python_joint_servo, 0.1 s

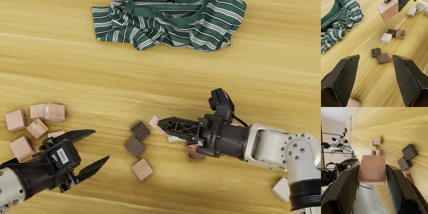R joints -29 -24 18 26 79 64 20, 283 -1 126, 17 92 -36, 17 -39 -91, 32. L joints 22 46 -14 -24 -15 9 -26, 232 107 122, 61 -64 -47, -77 -62 -16, 43. Camera 93 -19 774, 32 5 -95, 16 -99 0
right.servo_j([-0.503, -0.425, 0.319, 0.459, 1.374, 1.124, 0.357])
right.gripper.move(0.032)
left.servo_j([0.386, 0.810, -0.238, -0.422, -0.254, 0.158, -0.456])
left.gripper.move(0.043)

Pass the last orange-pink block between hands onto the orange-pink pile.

right.servo_j([-0.443, -0.425, 0.302, 0.494, 1.399, 1.095, 0.544])
right.gripper.move(0.000)
left.servo_j([0.456, 0.673, -0.274, -0.330, -0.196, -0.128, -0.407])
left.gripper.move(0.048)
